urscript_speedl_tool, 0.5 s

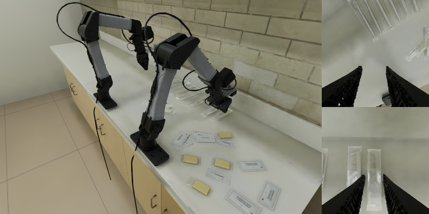R 316 526 764, 43 85 32, 60 -1 -80, 42. L -92 411 1060, 24 97 2, 8 0 -100, 55. Camera 562, 0 56 83, 100 0 0

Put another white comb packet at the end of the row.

speedl(in_tool([-0.140, -0.173, -0.114, -0.10, -0.31, 0.23]), a=5) # right
rq_move(141) # right
speedl(in_tool([0.001, -0.001, -0.001, 0.00, 0.01, -0.01]), a=5) # left
rq_move(103) # left
